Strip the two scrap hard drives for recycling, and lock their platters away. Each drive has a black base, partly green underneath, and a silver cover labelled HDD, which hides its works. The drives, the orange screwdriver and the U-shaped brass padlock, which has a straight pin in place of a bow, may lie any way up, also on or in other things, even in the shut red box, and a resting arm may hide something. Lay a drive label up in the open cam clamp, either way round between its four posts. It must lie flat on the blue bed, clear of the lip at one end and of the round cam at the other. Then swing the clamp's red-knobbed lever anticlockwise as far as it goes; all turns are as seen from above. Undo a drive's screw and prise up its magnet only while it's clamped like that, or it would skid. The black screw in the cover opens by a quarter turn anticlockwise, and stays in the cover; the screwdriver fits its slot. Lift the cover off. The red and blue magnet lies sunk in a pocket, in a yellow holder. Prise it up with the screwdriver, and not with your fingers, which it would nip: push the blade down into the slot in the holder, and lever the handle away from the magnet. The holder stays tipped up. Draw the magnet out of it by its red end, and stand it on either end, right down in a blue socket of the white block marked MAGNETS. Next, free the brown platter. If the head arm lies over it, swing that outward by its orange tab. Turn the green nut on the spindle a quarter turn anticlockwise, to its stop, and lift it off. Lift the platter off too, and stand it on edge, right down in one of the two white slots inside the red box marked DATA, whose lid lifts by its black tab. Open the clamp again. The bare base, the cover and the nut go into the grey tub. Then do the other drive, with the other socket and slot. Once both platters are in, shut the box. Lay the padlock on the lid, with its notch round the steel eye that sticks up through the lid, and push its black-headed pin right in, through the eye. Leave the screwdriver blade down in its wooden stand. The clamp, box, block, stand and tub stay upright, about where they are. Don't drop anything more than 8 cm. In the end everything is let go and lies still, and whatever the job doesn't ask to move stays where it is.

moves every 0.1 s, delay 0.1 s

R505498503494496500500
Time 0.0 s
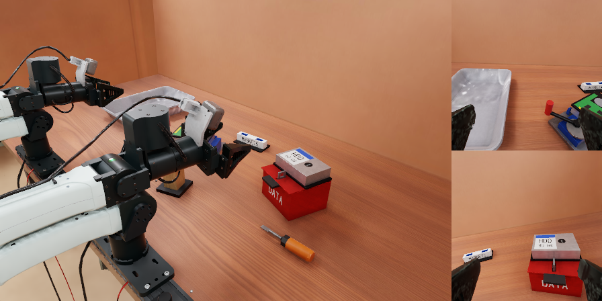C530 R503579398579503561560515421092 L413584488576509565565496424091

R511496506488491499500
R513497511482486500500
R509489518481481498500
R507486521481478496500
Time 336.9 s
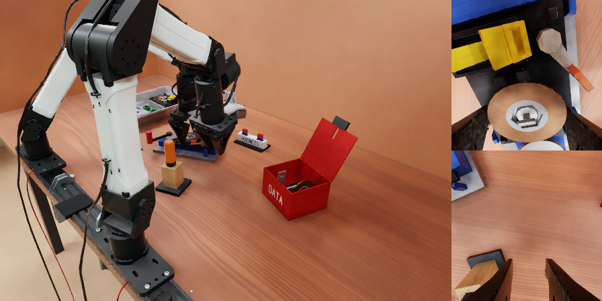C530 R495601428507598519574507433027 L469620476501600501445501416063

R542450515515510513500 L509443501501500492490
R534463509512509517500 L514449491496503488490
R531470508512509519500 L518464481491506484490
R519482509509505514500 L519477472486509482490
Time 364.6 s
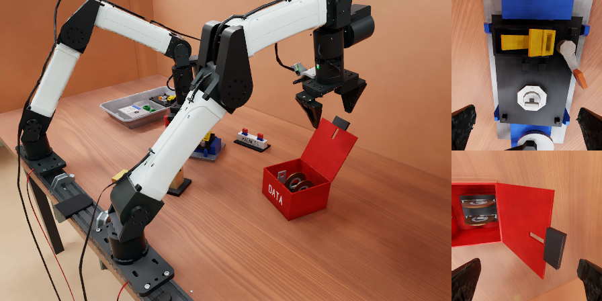C530 R558579419522597509588477541091 L469614476507600503470505405090

R503505502
R502503502
hold
R501498500
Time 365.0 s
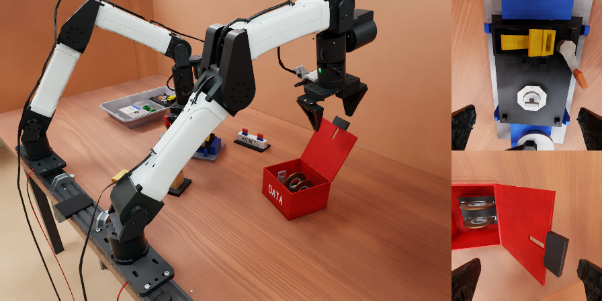C530 R559581420520597510588478541091 L469614476507600503470505405090

R501498500
R501498500
hold
hold
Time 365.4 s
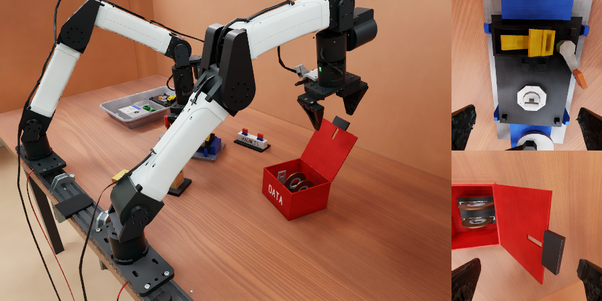C530 R559581420521597510588477541091 L469614476507600503470505405090

hold
L499507500499500502500
L497513500499501503500
L497516501499501504500
L497512501499501503500
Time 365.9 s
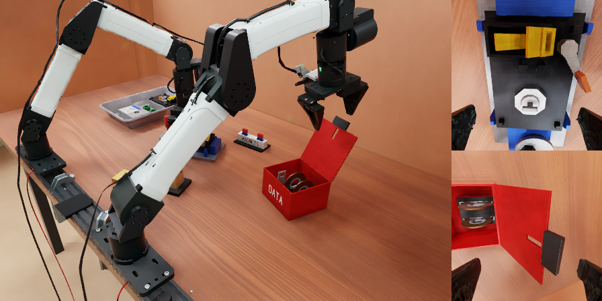C530 R559581420521597510588477541091 L469618476504600502469503405090

L498508501
L499506501499500502500
L498507502
L498508502
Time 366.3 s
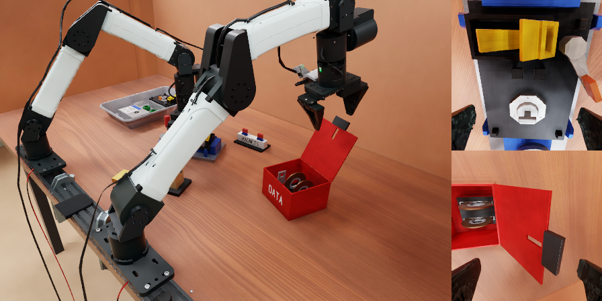C530 R559581420521597510588477541091 L468622475502600501469501405090

L499506502500500502500
L499505502
L499503502
L500499503
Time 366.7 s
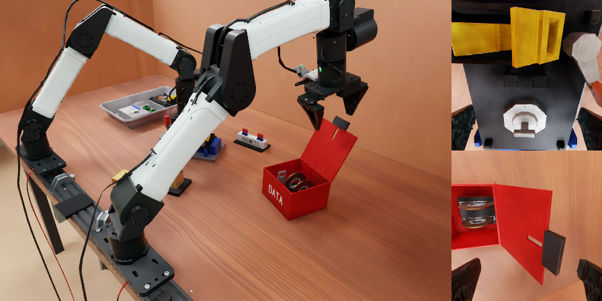C530 R559581420521597510588477541091 L467624475500600500469500405090

L501497503
L501497503
L501497503
L501497503
L501497503
L501497503
L501497502
L502497503
L502497502
L502497502
L502497502500500499460
L502497501500500499460
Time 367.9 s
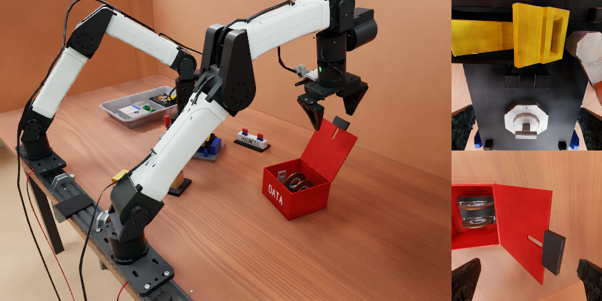C530 R559581420521597510588477541091 L468624476500600500469500405078

L502498501500500499460
L502498501500500499460
L502498501500500499460
L502498501
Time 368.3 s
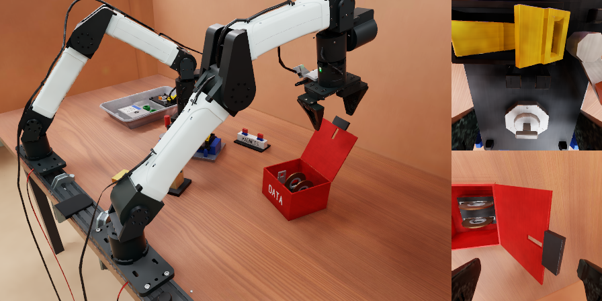C530 R559581420521597510588477541091 L467624476500600500469500405078

L502498501
L501498501
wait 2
L504487501501500496490
L507474502502500493490
L509458503503500492490
L512442504503500492490
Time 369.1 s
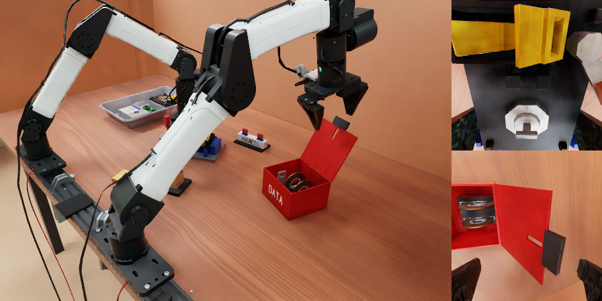C530 R559581420521597510588477541091 L467623476499600500469500405078

L502439511502502492490
L492445516502504492490
L483465513501504496490
L478479516500505499490
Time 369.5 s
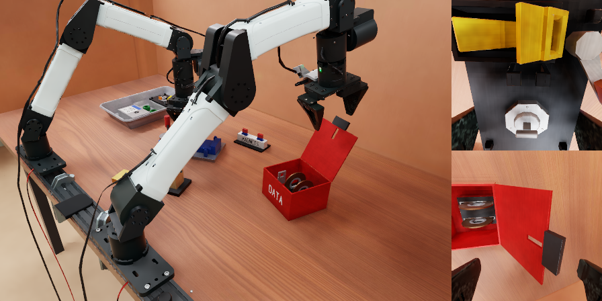C530 R559581420521597510588477541091 L465608482503600502468503405078

L473486518500507500490
L466487522501509500490
L463487524501509500490
L464488523501511500490
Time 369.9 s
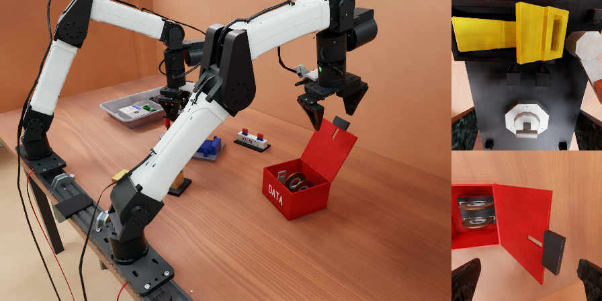C530 R559581420521597510588477541091 L457606491503600502464503407078

L465491523501511500490
L464494523501511500490
L464495523501511500490
L466495524501512500490
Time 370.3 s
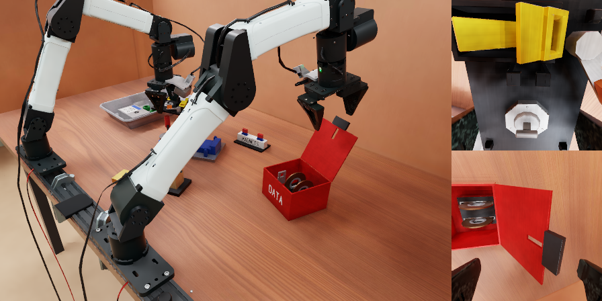C530 R559581420521597510588477541091 L446605501502600502457502410078

L468495524501512500490
L468496523502512500490
L467497522502512500490
L469498524501512500490
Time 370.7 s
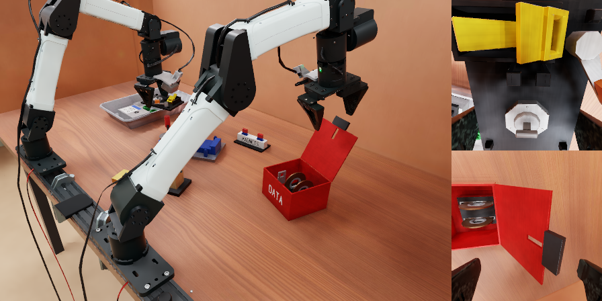C530 R559581420521597510588477541091 L436604512501600502450503413078

L471499526501512500490
L473501528501512500490
L484501518501510500490
L484503519501510500490
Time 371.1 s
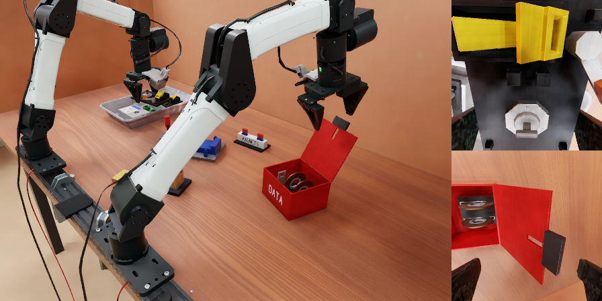C530 R559581420521597510588477541091 L426604522501600503444503417078

L482505522501510500490
L475508528500510500490
L483507519500508500490
L485509518500508500490
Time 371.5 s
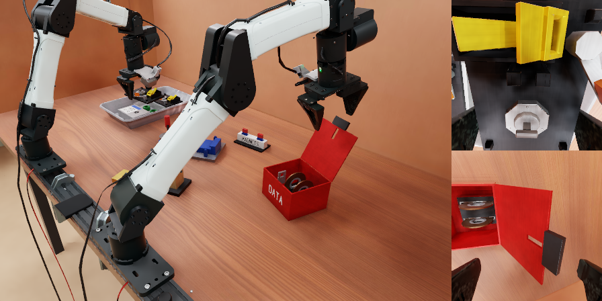C530 R559581420521597510588477541091 L417605530501600503439503421078

L484512520500509500490
L479516525500510500490
L476523521498508501490
L481526513497508501490
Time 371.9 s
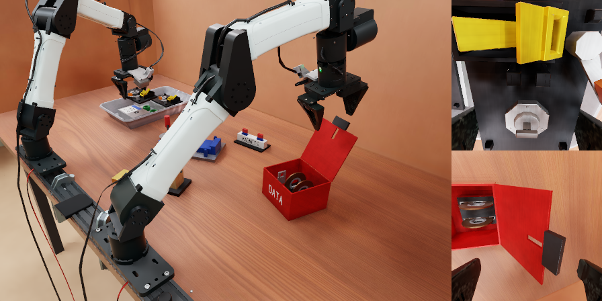C530 R559581420521597510588477541091 L409610539501600503433503425078

L487526507497508501490
L491523503497507501490
L493519498497505501490
L496519495497503501490
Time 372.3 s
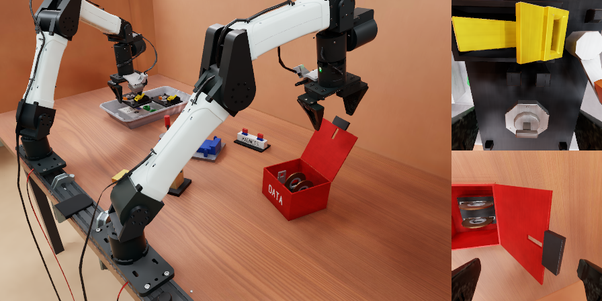C530 R559581420521597510588477541091 L406615543501600504430503429078

L498520492497502501490
L498522489496501501490
L497524488495501502490
L497523488495501502490
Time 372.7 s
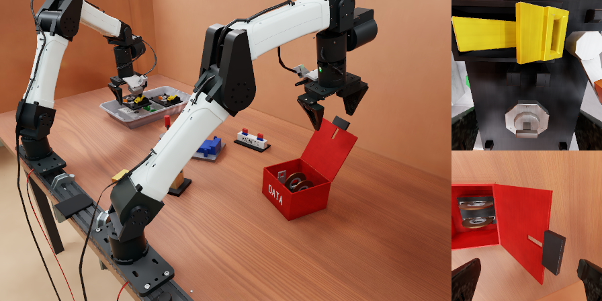C530 R559581420521597510588477541091 L406617543501600505429504430078

L498522489495501501490
L497521488496500501490
L497518488496500501490
L498515487495500501490
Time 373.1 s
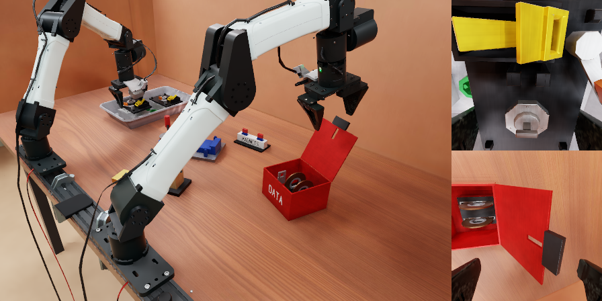C530 R559581420521597510588477541091 L406620543501600505428504430078

L498513488495500501490
L498513488496500501490
L498512488496500501490
L499511488496500501490
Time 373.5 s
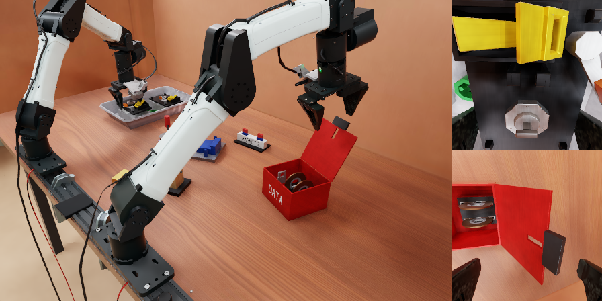C530 R559581420521597510588477541091 L406621543501600504428503430078

L499508490496500501490
L501506494
L501504495
L502504496
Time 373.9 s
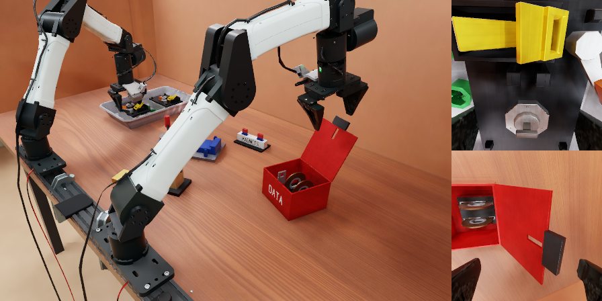C530 R559581420521597510588477541091 L405623542500600502428501430078

R502512501499500502500 L501504496499500500514
R504523502498500503500 L501504496499500500514
R505527503498500503500 L500504496498500500512
R503527501499500503500 L499502498
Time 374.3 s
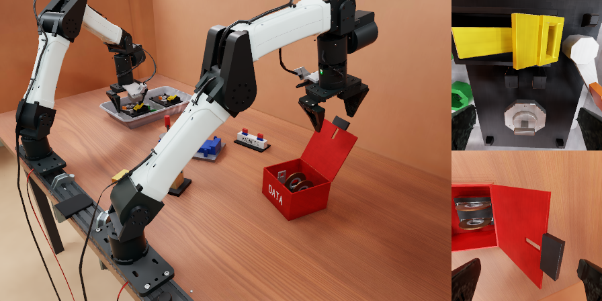C530 R561584421521597510588477541091 L405624541500600501428500430090

R501531500498500503500 L503484506504500498500
R500533499498500504500 L505469511508500497500
R499527499498500503500 L506460515511500496500
R498515499 L503449508511500496500
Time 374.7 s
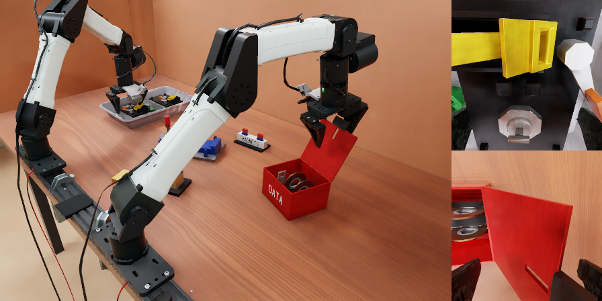C530 R562594421518598508589480541091 L405623540500600501428501430090

R497508498 L500443501510500496500
R497504498 L499449498509500496500
R498502499 L497462494508500497500
R498502499 L495474488505500498500
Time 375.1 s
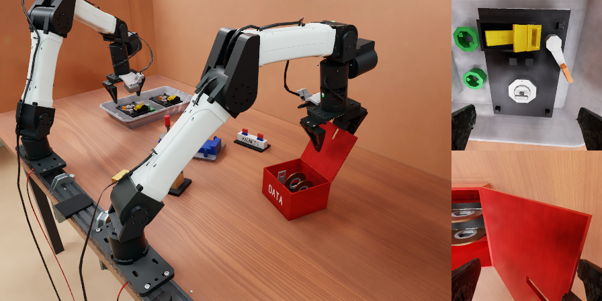C530 R562596421517598508589481541091 L404611539503600507429507430090

R498502499 L494480485504500499500
R498502499 L495480488504500499500
R498500499 L496480492505500498500
R499498500 L497481494505500498500
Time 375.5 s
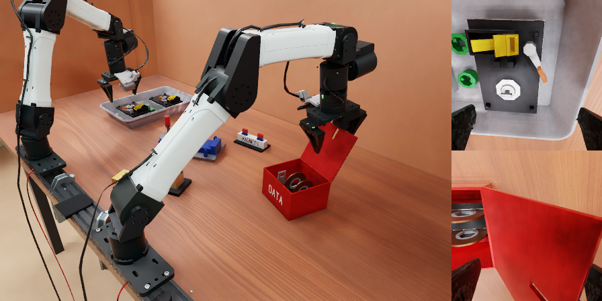C530 R561597421516598507589482541091 L402609534503600507429506430090

R499497500 L497482494504500498500
R500495500 L498483494504500499500
R500495500 L498483495505500498500
R500495500 L498483495505500498500
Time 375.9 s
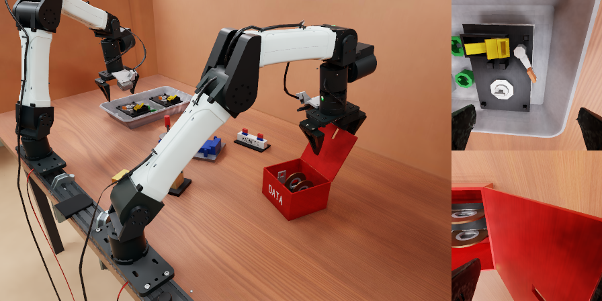C530 R561598421516599507589483541091 L401608531503600507429506430090

R500495500 L499484498505500499500
R500495500 L500485500504500499500
R500495500 L500487501504500499500
R500495500 L501487503504500499500
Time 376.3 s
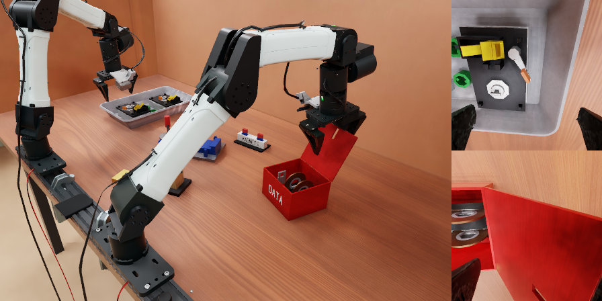C530 R561597421516598507589482541091 L401607530503600507429507430090

R500497500 L501487502504500499500
L501487503504500499500
L501488502504500499500
L500491502503500499500
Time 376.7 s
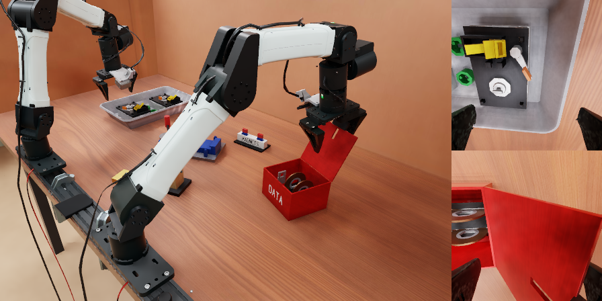C530 R561596421517598507589482541091 L401605530504599509429509431090

L500495501
hold
hold
hold
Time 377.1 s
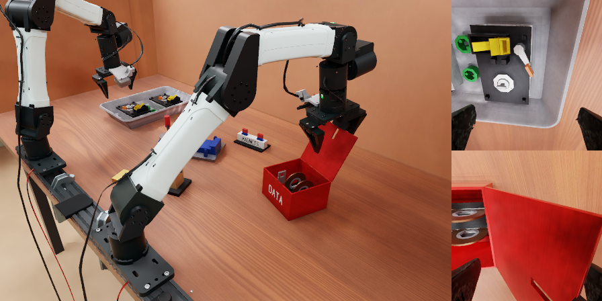C530 R561597421517598507589482541091 L401604531504599511429510431090

R492495498
R484490497
R479484494
R479480494
R479481493
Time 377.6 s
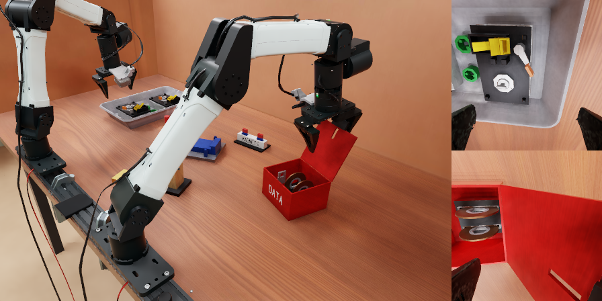C530 R556593418517598507589482541091 L401604531504599511429510431090

R478484492
R477487489500500501500
R477490487499501502500
R477492486499501503500
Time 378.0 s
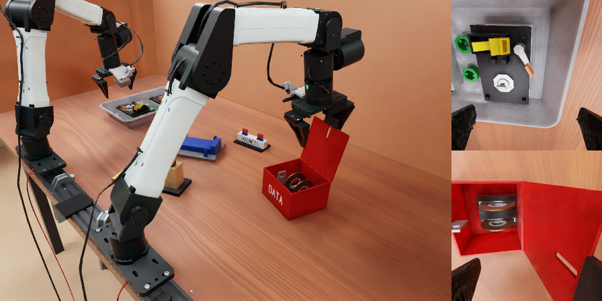C530 R549588414517598507589482541091 L401604531504599511429510431090

R476495487499500503500
R471499483499500503500
R467503478
R466510475499500503500
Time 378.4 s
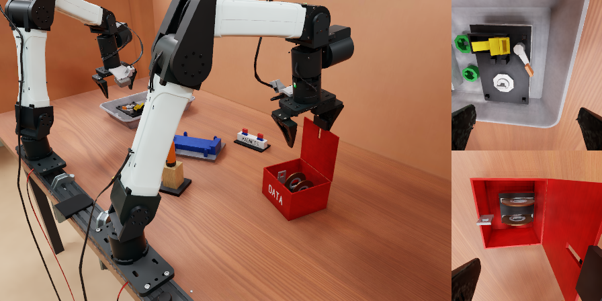C530 R540587408515599506590484541091 L401604531504599511429510431090

R468516473499500504500
R470524474498500506500
R472530475498500507500
R475536480498500506500
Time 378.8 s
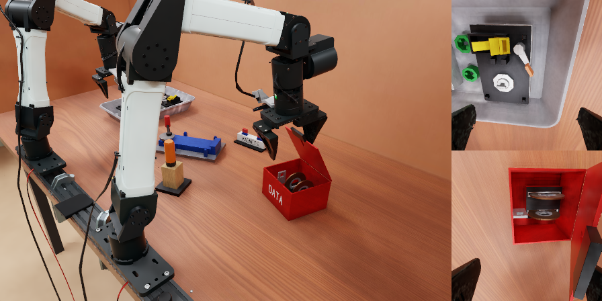C530 R531592400514599505590485541091 L401604531504599511429510431090

R478536484498500506500
R483529490499500505500
R487526494499500505500
R491523497500500503500
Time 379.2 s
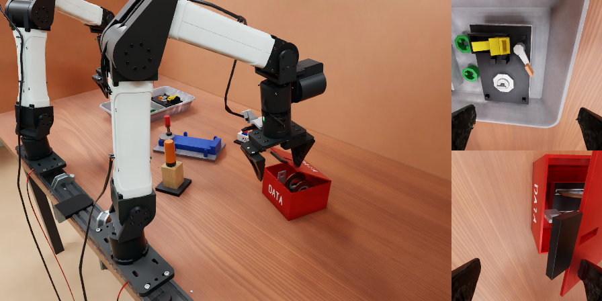C530 R525601396511599504590488541091 L401604531504599511429510431090

R491521498500499503500
R492519499500499503500
R493516499500499503500
R494514500500500503500
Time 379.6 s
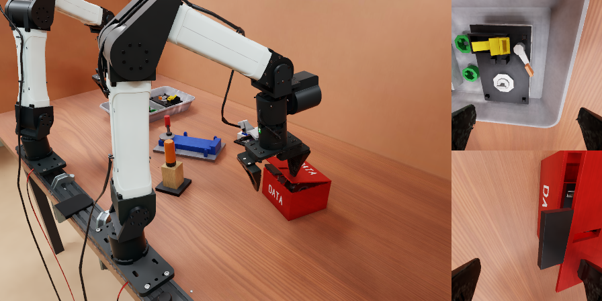C530 R524607395512599504590488542091 L401604531504599511429510431090

R495513500500500503500
R495513501500500503500
R495514501500500504500
R495513501500500504500
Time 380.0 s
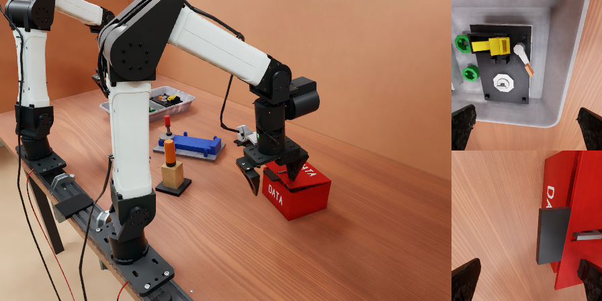C530 R524609395512599504590488542091 L401604531504599511429510431090

R495512501500500504500
R495511501500499504500
R495509501500499504500
R495509501500500504500
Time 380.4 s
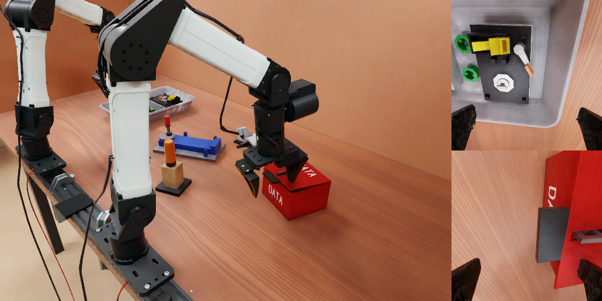C530 R523610395512599504590487542091 L401604531504599511429510431090

R495509501500500504500
R495509501500500504500
R496508501500500504500
R497507501500500503500
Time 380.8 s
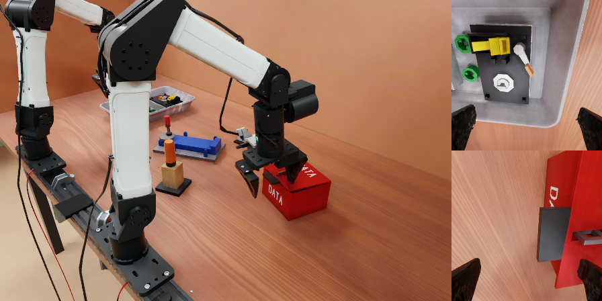C530 R523611395511599504590488542091 L401604531504599511429510431090

R497506501
R498503501
R499502501
hold
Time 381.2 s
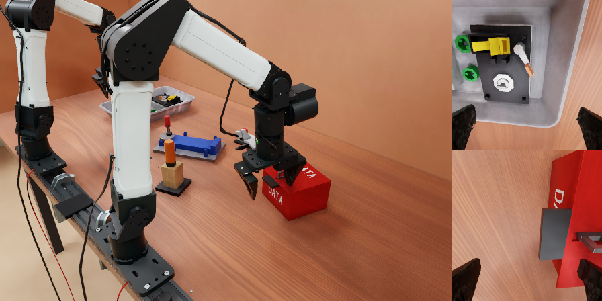C530 R522612395509599504590490542091 L401604531504599511429510431090

hold
R502490502502500497500
R505479503504500493500
R506457504503500494500
R508436504503500494500
R499430513504497492500
R489433520506494490500
